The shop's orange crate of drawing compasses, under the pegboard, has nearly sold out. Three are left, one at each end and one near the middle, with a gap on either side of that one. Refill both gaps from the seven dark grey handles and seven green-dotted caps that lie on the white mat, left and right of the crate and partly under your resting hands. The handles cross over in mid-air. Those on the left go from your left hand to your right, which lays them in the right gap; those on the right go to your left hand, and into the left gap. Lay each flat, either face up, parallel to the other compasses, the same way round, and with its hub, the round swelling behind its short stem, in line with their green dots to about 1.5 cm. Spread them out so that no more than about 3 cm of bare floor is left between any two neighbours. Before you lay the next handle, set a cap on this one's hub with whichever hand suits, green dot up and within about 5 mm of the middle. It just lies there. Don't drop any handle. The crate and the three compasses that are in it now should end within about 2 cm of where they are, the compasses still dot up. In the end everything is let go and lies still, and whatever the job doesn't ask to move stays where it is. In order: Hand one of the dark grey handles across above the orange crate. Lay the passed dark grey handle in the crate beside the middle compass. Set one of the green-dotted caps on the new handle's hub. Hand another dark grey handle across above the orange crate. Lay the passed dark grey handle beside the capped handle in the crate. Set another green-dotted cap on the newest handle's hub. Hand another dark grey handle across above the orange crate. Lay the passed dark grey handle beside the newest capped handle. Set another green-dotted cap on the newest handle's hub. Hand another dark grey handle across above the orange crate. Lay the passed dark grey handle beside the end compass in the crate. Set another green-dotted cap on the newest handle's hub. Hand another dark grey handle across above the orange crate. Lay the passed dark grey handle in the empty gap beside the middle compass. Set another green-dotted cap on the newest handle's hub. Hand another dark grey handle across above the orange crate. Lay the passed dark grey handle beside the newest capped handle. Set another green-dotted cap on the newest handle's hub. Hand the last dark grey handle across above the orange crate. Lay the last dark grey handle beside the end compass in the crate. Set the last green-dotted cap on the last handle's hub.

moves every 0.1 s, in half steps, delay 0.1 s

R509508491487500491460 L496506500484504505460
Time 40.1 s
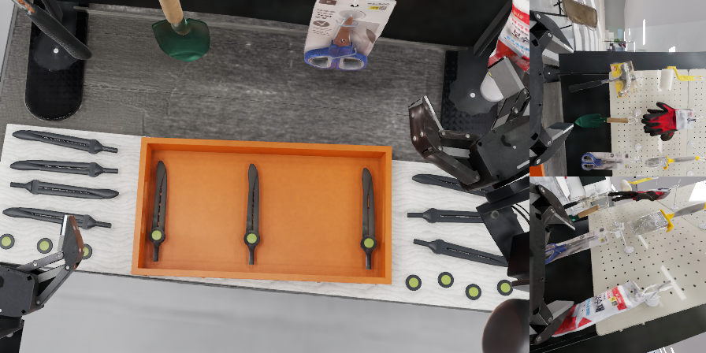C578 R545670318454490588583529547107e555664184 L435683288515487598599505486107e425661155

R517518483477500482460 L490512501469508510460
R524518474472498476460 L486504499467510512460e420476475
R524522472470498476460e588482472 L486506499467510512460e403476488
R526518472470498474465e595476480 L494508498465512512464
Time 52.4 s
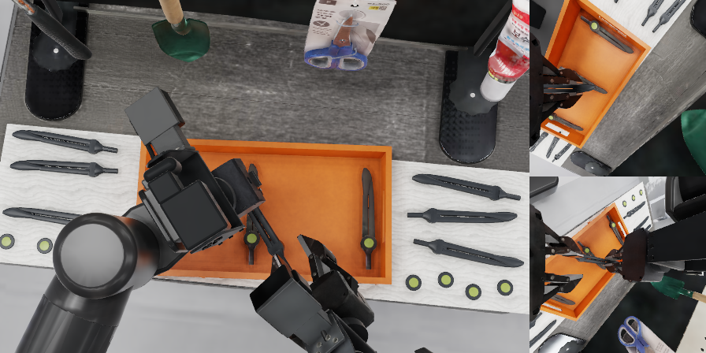C578 R507708272471568567576474559032e580656179 L494715290522596519580471553013e437661209

L510506501492488501490
L512504501492490499490
L508500501496494498490
L500498504e489498509
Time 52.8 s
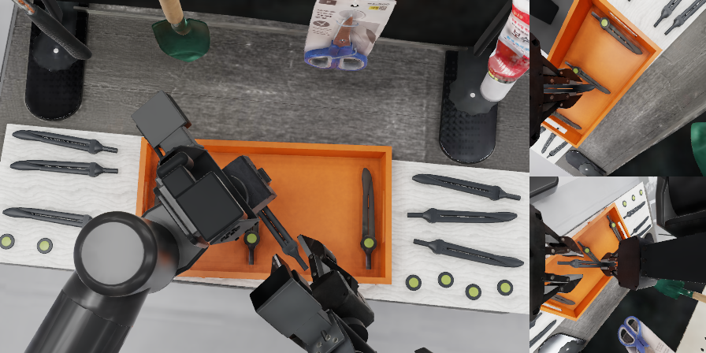C578 R507708272471568567576474559032e580656179 L496716290521597516576474559013e438661211

L498498504e487498509
L498498504
hold
hold
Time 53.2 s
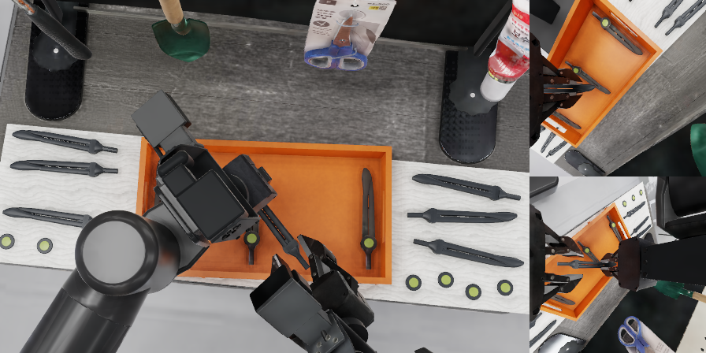C578 R507708272471568567576474559032e579656179 L496716290521597516576474559013e437660212

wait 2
R491512515
R480524531
R474526536
R476522534 Le471494518
R482518527 Le465492522
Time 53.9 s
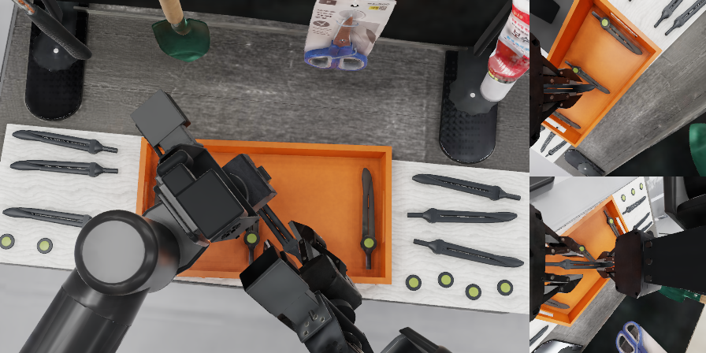C578 R504713279471568567576474559032e576658183 L496716290522596515575473560013e436660212

R485514521 L494500502
R489510515
R491506511
R494502504500500498474 Le473490518
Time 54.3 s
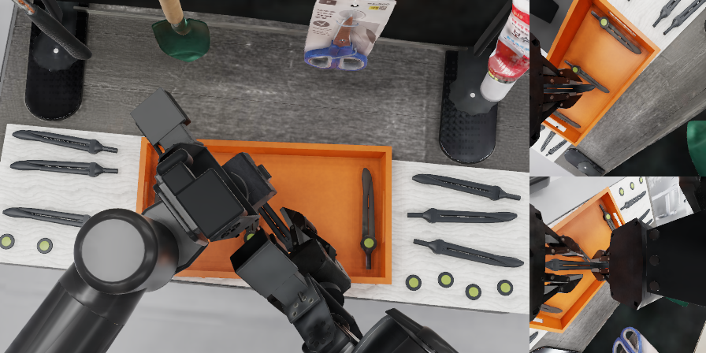C578 R502715282471568567577474559032e573658186 L496716290521596516576474559013e432659214

R496500502500500500474 Le473490518
R496500500500500500483 L496500502
R500500500500500500494
R500500498498500500494
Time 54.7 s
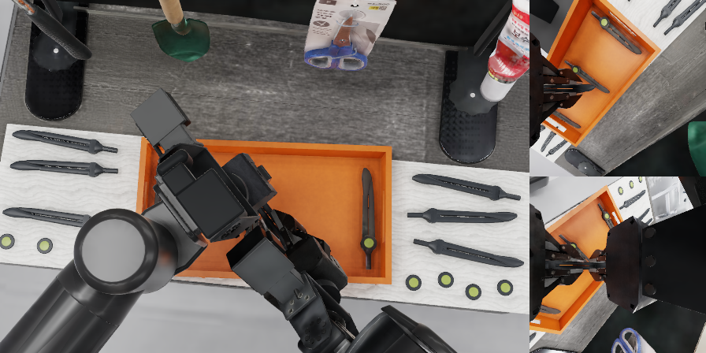C578 R502715282471568567577474559013e572659186 L496716290521596516576474559012e430659216

R500500498498500500494
L500500500500500500519
L500500502500500500519
L500500500500500500515
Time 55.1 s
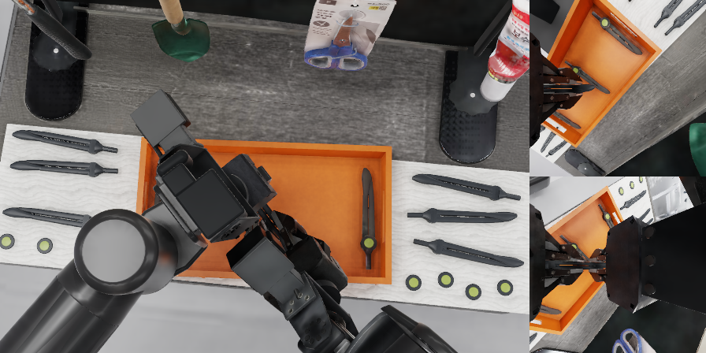C578 R502716282471569567577474559013e572659186 L496716290521597516576474559026e429658217

Le475488520
R506502496500504502490 L490492507e466482528
R511506491500510504490 L477480520
R508514495497522508490 L461482519500492500495
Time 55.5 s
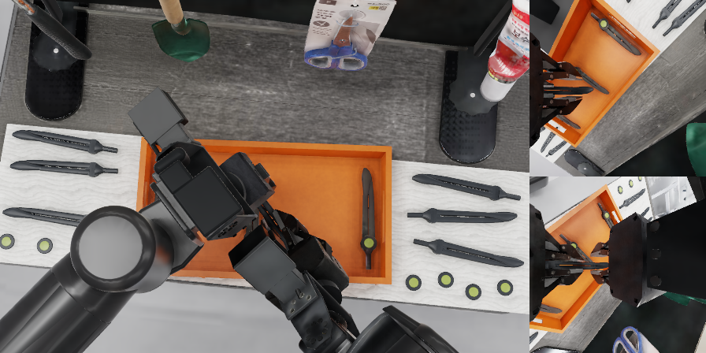C578 R503715282473568568579475556013e570660185 L494715292520597516576474559029e425657219

R500516502495532512490 L445488512498486500495
R494516506495536514490 L434500502496482502500e446492498
R494518506493534515490 L431508495496480502500e443492494
R495518508493534515490 L431510493496480502500
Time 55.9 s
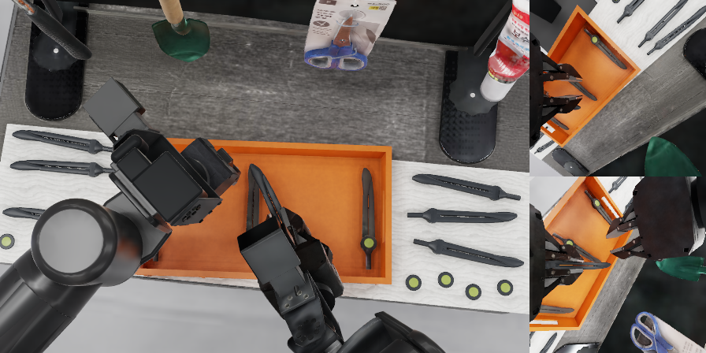C578 R504718284484568571592484536013e561663180 L481713294517597518569476568025e417656218

R495514510495536514490 L433512488496480500500
R492514507495534514490 L437512488496480500500
R492514505495528512490e476502506 L447512488496484500500
R494512502497522510490e495500514 L459510491496488500500
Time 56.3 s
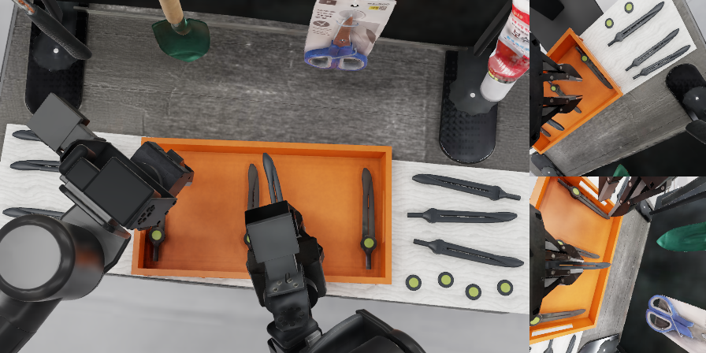C578 R502720286494569572599494513013e552665178 L469715293514597518560477576025e410656215

R502506506500510502490 L475506492496492500500e474490504
R500506502498508502490 L482504493496492500500e474488506
R496504502498510504490 L480504495
R498504502498510504490e509498515 L480504495498494500500
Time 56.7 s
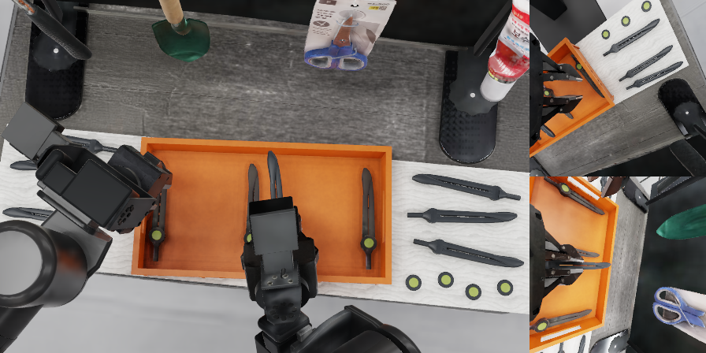C578 R503721287498569572600496506013e551664180 L464716292512598518557479580025e406655214

R500508500498508504490e519496521 L484506493498494498500
R506506506500506500490 L487506493498494498500
R502504504498508500490 L486506495498494500500e480488505
R498504502498508502490 L486504495e478486507
